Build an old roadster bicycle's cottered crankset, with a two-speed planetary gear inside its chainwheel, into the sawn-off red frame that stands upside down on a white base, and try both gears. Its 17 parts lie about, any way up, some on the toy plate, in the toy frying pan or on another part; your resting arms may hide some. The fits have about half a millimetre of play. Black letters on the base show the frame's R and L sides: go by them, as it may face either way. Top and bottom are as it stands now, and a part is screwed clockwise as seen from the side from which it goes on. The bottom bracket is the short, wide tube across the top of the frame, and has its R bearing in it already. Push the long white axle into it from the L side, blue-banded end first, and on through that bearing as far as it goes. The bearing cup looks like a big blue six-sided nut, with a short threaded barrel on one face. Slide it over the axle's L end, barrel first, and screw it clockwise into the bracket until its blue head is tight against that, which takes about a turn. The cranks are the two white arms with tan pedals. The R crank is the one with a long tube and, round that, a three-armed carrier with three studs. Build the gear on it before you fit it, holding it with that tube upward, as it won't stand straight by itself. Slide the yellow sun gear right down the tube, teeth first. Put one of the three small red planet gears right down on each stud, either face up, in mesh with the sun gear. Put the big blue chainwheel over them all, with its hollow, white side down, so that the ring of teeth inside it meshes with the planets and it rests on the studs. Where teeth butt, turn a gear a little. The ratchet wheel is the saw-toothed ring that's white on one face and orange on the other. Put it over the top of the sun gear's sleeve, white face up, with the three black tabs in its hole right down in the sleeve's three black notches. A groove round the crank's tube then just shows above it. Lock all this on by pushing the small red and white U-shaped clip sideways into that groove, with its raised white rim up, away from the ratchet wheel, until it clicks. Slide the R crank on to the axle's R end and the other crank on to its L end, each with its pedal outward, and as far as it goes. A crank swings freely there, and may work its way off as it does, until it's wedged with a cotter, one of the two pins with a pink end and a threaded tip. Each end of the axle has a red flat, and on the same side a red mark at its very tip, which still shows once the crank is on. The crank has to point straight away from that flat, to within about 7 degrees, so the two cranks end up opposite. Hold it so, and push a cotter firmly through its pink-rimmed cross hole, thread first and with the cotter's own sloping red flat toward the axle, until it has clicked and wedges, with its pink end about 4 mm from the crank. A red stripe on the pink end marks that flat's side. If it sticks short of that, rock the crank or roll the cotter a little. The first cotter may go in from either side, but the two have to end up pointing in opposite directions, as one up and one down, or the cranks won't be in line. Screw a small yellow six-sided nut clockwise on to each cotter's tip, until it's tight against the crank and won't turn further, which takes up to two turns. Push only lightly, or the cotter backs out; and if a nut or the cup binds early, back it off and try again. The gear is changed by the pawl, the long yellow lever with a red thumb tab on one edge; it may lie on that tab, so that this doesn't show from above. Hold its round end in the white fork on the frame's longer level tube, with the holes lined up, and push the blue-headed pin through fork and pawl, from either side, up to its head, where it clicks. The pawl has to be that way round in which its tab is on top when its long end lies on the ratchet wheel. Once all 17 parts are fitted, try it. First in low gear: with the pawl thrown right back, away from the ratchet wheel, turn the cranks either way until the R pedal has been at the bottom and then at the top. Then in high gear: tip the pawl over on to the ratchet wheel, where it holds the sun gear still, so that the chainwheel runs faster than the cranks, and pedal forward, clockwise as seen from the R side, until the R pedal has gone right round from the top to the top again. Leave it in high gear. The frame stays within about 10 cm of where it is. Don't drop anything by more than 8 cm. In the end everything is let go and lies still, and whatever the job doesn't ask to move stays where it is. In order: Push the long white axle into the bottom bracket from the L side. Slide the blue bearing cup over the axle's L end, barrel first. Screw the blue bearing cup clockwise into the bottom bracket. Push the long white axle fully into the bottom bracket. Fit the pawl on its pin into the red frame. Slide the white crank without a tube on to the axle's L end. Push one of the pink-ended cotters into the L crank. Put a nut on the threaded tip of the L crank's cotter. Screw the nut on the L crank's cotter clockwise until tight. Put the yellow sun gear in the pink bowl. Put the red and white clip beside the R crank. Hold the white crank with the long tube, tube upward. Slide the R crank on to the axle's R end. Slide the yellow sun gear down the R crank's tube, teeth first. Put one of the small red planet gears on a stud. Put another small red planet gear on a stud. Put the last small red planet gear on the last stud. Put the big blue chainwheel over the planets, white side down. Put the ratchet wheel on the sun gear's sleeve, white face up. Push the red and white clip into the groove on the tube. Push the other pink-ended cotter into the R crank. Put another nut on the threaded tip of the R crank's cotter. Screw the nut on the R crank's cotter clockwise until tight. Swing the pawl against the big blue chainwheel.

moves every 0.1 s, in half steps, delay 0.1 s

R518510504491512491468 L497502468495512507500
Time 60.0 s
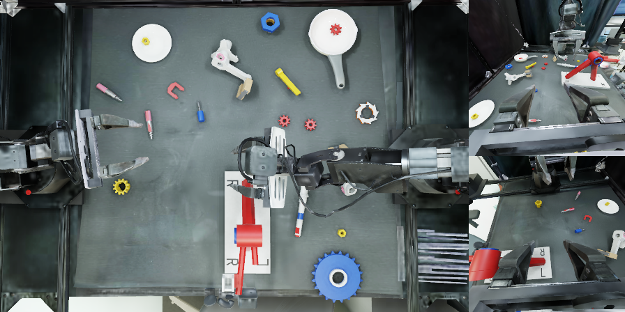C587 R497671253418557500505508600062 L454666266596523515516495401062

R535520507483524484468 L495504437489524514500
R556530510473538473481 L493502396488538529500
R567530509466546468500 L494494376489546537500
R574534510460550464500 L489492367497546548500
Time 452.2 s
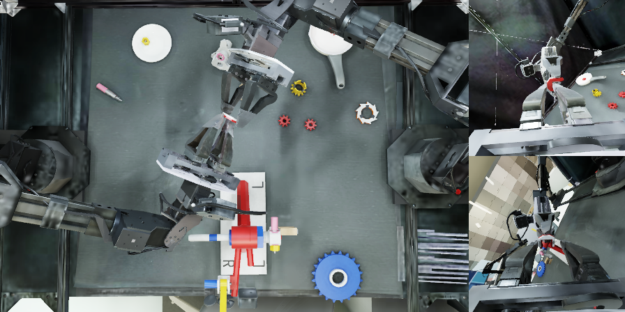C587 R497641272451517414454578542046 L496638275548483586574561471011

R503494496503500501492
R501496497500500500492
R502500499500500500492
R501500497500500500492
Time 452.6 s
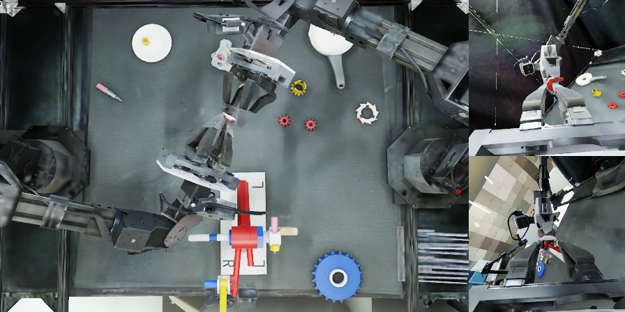C587 R497640272451517415453577543035 L496638275548484586574561471011

R499500498500500500492
R500502500499500498495
R500502500499500498495
R500502500500500500506
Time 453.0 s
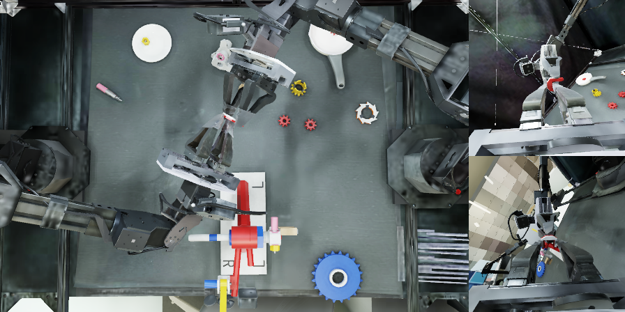C587 R497640272451517415453577543034 L496638275548484586573561471011

hold
hold
hold
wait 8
L501500502500500500517
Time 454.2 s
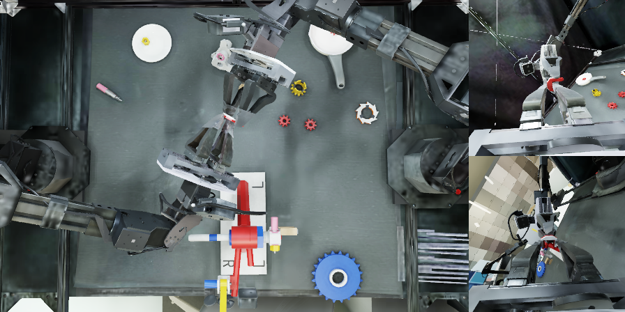C587 R497640272451517415453577543034 L496638275548484586573561471011

L500500500502500499517
L499500498500500500511
hold
hold
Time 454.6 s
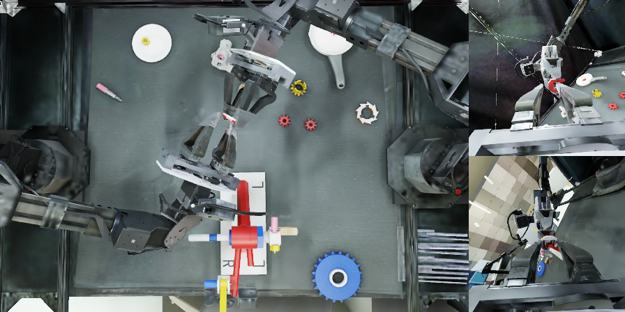C587 R497640272451518415454578543034 L496637275548483586574561471027

hold
L491504487
L486506471
L482508464
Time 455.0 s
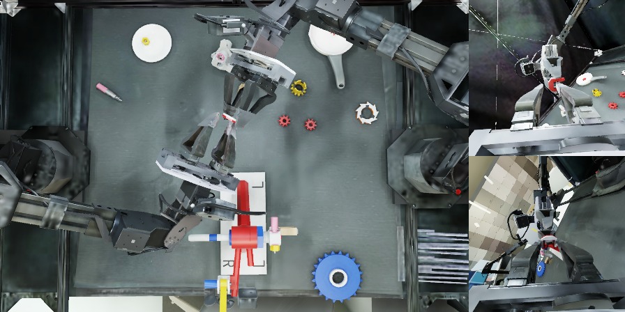C587 R497640272451518415454578543034 L495638274547483586574561471027

L485508470
L485510479
L485510483
L486508485
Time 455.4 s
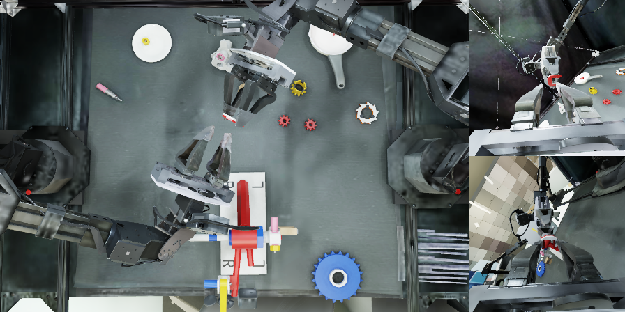C587 R497640272451517415454578543034 L493638269548483586574561471027

L489508483
L488508486
L490508485
L491510487
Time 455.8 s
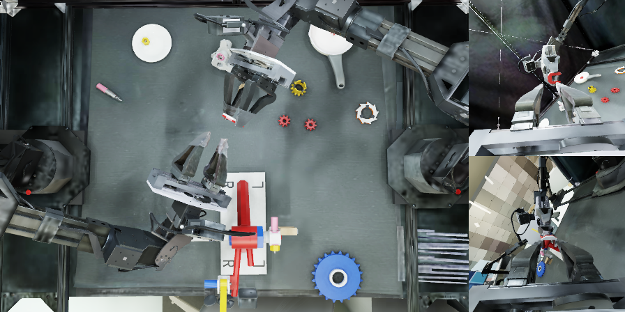C587 R497640272451517415454578543034 L492639267548483586574560471027

L492506493
L496508497
L497506499
L497508499
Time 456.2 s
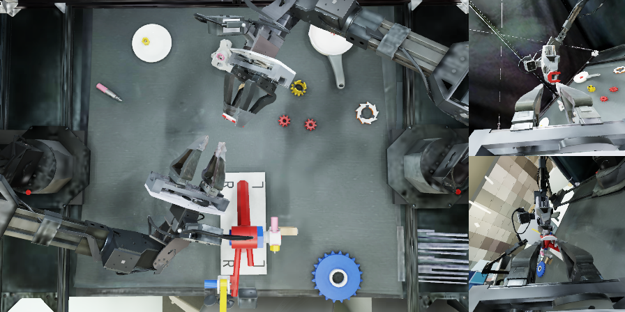C587 R497640272451517415454578543034 L491639265548483586574560471027

L497506499
L497506499
hold
hold
hold
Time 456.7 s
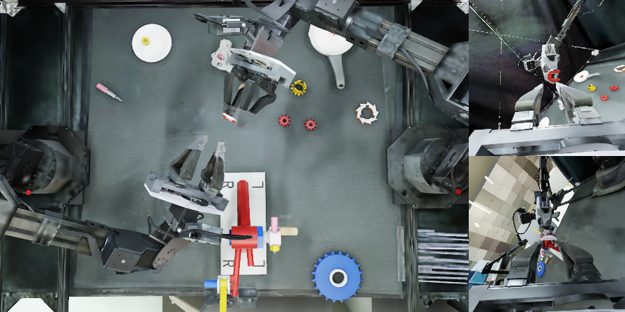C587 R497640272451517415453578543034 L491640265548483586574561471027

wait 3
R509520518512500492500
R519542538522502482500
R533566562538504472500
R544584583546506466500
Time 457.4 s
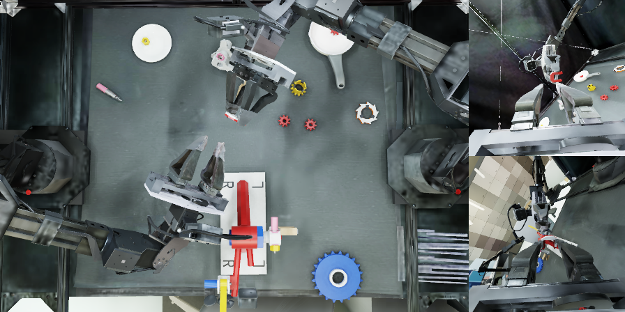C587 R499644274453528416457576549034 L491640265548484586574561471027

R549588589551506463500
R550590591553506462500
R551590593553506462500
R551590593553508462500
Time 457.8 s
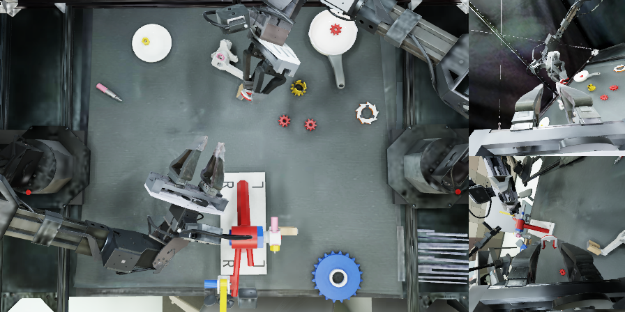C587 R507659288460560431473565571034 L491640265548484586574561471027

R552592595552508461500
R552592595552508461500
R554594594552506461500
R553594592553506462500
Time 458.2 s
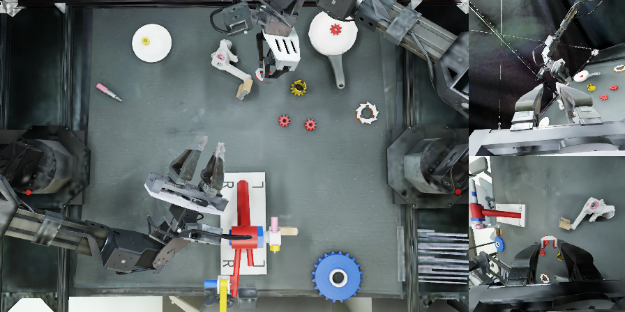C587 R515674304475586455488543589034 L491640265548484586574561471027

R553596588552506461500
R556598584551504459500
R550604569542502463500
R543608559537502470500
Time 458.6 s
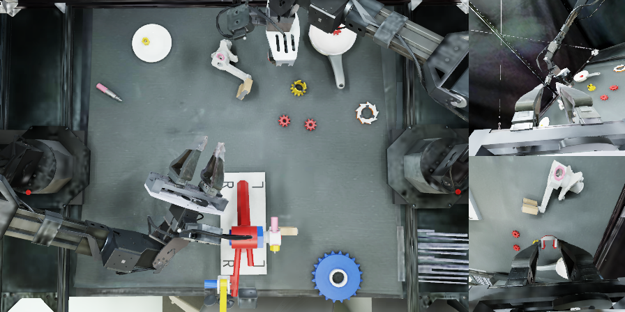C587 R523689320493599485498515599034 L491640265548483586574561471027

R531598536523502479500
R519586515513500489500
R513554503504500494500
R510530497
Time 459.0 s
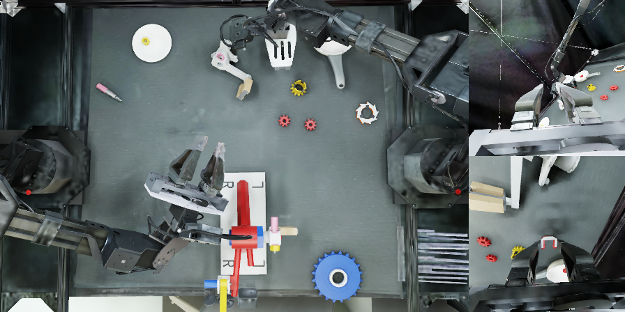C587 R527703326502600498499502600034 L491640265548483586574561471027

R510514497
R510510497
R510510497
R507506496
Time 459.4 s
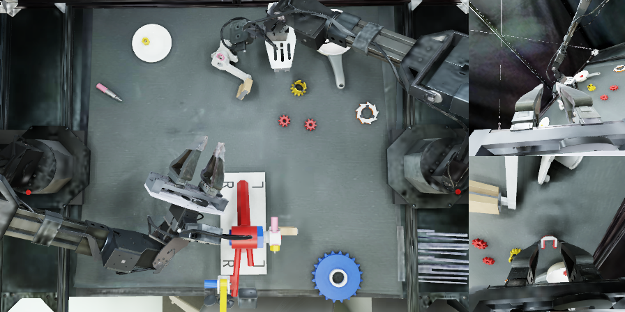C587 R527705326503600498499502600034 L491640265548483586574561471027

R505506497
hold
hold
hold
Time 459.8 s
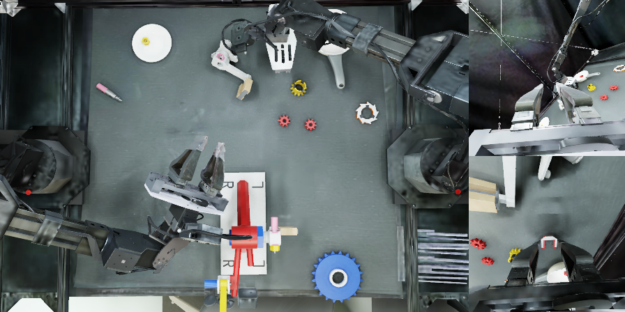C587 R528706326504600498499502600034 L491640265548483586574561471027

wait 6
R500504500
R500508500
R500510500
R499512498
R497512499
R500500500
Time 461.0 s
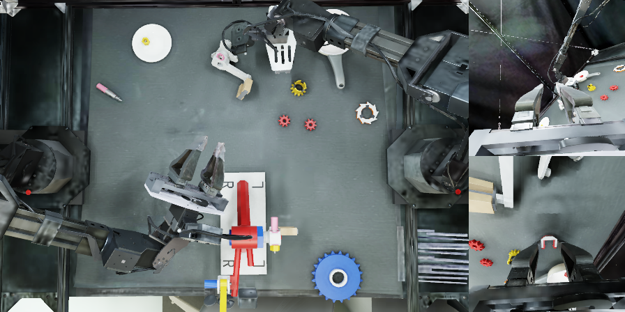C587 R528707326504600498500502600034 L491640265548483586574561471027

R500500500
hold
hold
R499498498500500500516
R500500500500500500516
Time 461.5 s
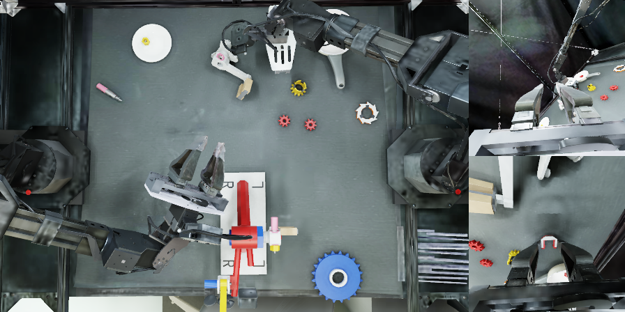C587 R528707326504600498500502600036 L491640265548483586574561471027

R500500500500500500511
hold
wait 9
R498468501
R496436500500502500500
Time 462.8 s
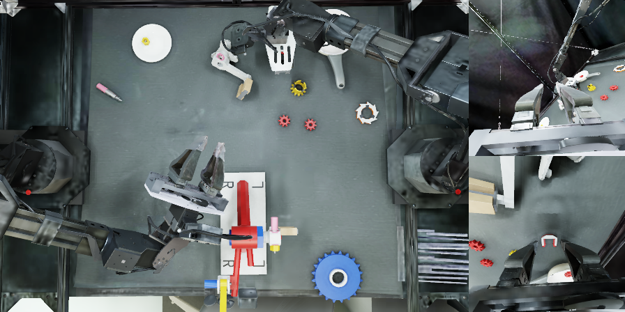C587 R528707325505600498499502600049 L491640265548483586574561471027

R487426500499528507500
R475426504500552513500
R471446501496568515500
R473462505494574514500
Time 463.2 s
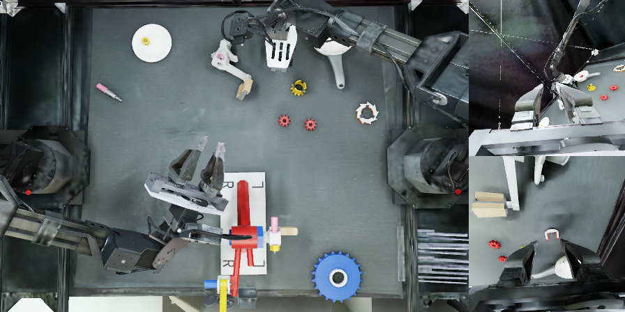C587 R527700323504600494520505598049 L491640265548483586574561471027

R475470508494576514495
R473474509494576514495
R472474507491576513492
R472472507490576512492
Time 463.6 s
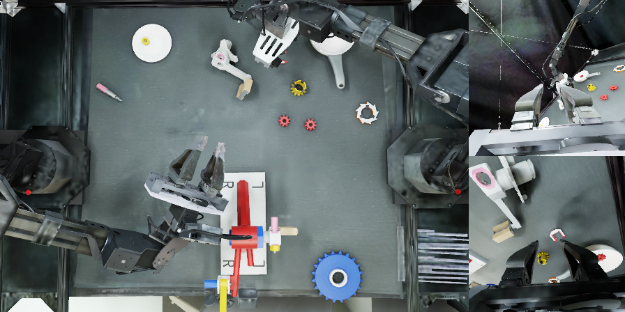C587 R524699322496599489562511578044 L491640265548483586574561471027

R475474508487574511492
R472474507487574511492
R475474508487574509492
R474476506484574508493
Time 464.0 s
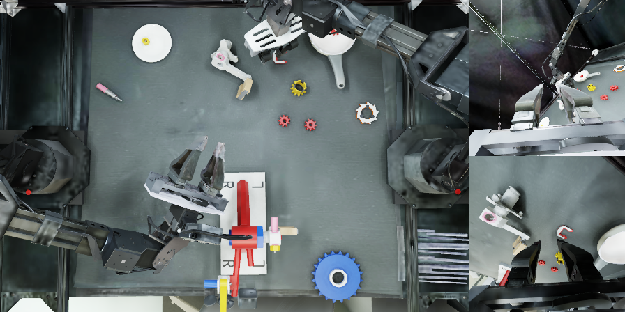C587 R520698320487598485590518540033 L491640265548483586574561471027

R476476505483574506500
R478478505480574505500
R479480506479574504500
R480480505479574504500
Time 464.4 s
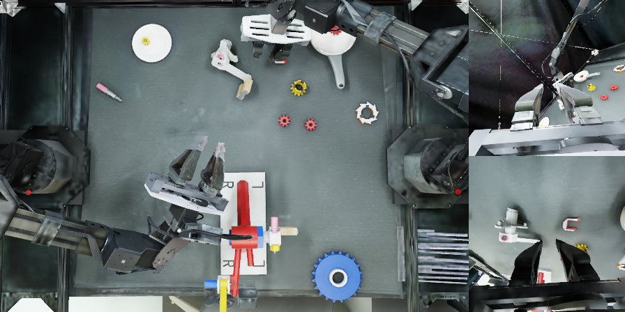C587 R516697319479596482598520492028 L491640265548483586574561471027

R481480503477572503500
R479480504476572501500
R479480504473570500500
R481480503473570500500
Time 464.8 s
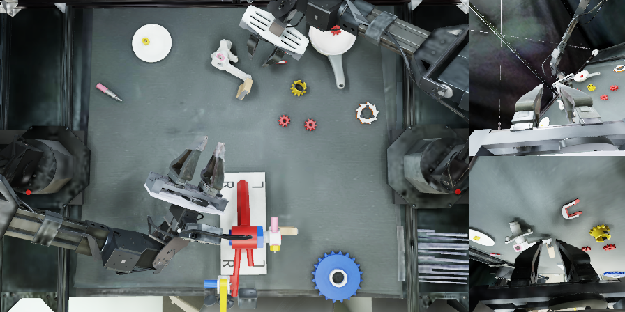C587 R512696318472593478584513447028 L491640265548483586574561471027

R482482505472570498500
R481482503470570499500
R483484502470570497500
R483484502467568496500
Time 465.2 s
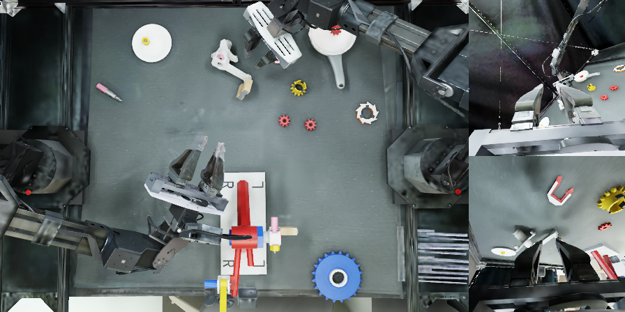C587 R509696317465590475553497415028 L491640265548483586574561471027

R481482503467568496500
R481482503467568496500
R483486502466566495500
R481482503464564496500
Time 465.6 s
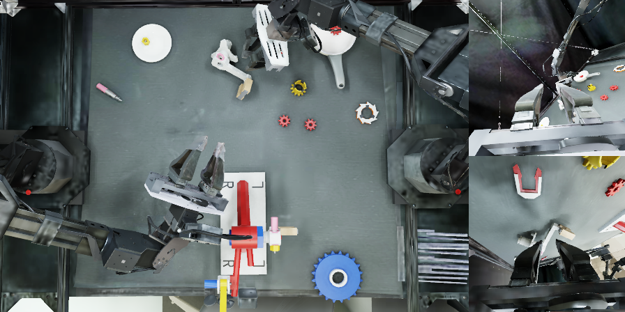C587 R505695316458587473512476404028 L491640265548483586574561471027

R485484501469554496500
R487486502474544497500
R495490503486526498500
R497490504494510501500
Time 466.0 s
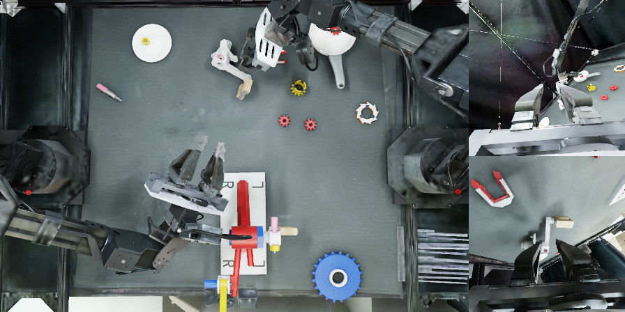C587 R503694316453584472481460410028 L491640265548483586574561471027

R499490503
R500490504
R498490505
R498490505
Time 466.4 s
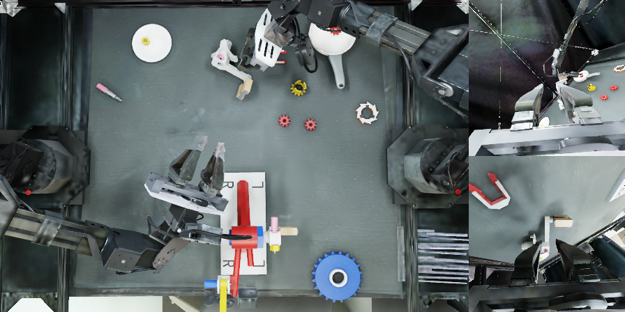C587 R502694316453584472479458411028 L491640265548483586574561471027

R499492507
R499492507
R498492505
R497492504
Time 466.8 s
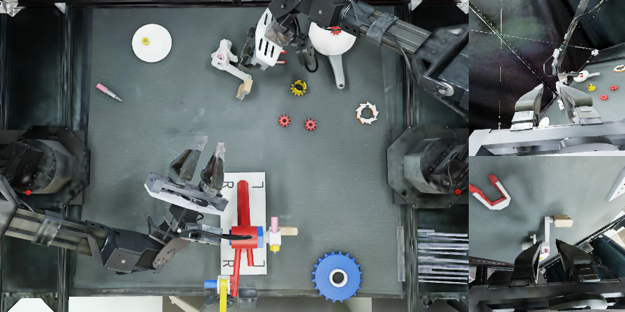C587 R503694316453583471479458412028 L491640265548483586574561471027

R496494502
hold
R498496501
hold
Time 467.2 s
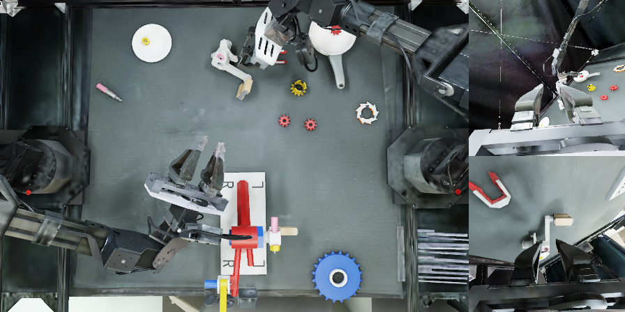C587 R502693316452583472479458412028 L491640265548483586574561471027

hold
R487514497503506501500
R479528493505508502500
R477536489505508502500
R480542479
R485544479499502498500
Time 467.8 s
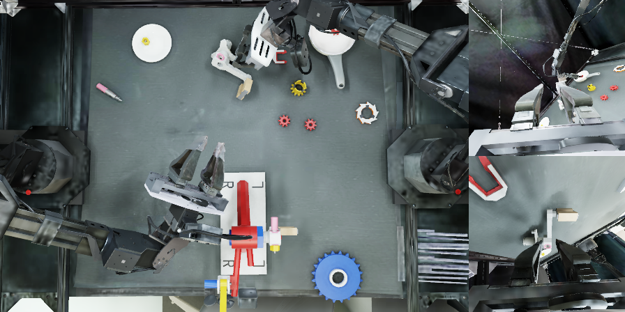C587 R499694318448583478476461411028 L491640265548483586574561471027

R489544479
R495538482
R498538483
R496536479497498495500
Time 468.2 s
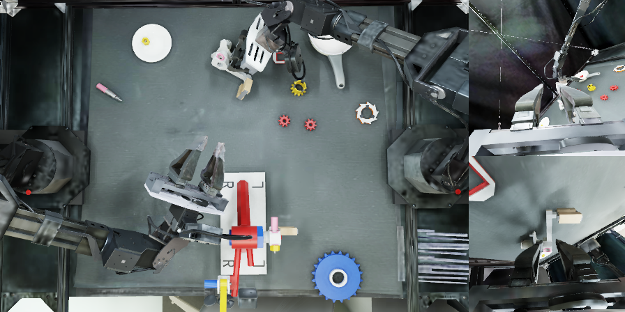C587 R496697317447582479474461412028 L491640265548483586574561471027

R495538480497498495500
R494538479497496495500
R495532482
R497524486
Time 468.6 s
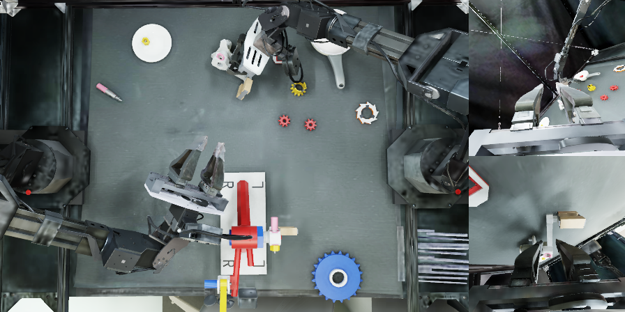C587 R496701316448583478474461412028 L491640265548483586574561471027

R499518489
R499516489
R497516490
R499516489
R498512492
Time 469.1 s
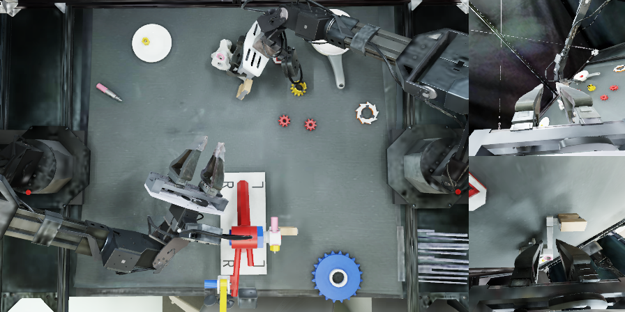C587 R496702315449583478474460412028 L491640265548483586574561471027

R499508494
R501504497
hold
hold
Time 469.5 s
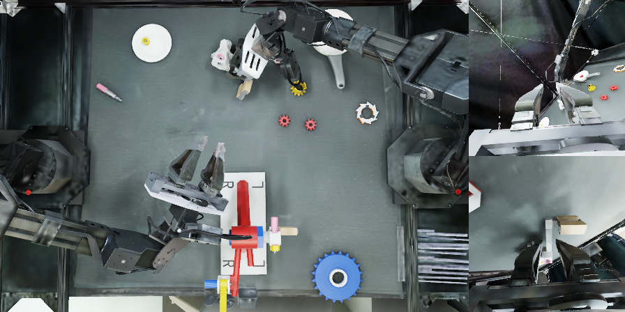C587 R495703314449583477474460412028 L491640265548483586574561471027

hold
R500502500500500500472
R501500502500500500472
R502500499500500500486
R502500499500500500489
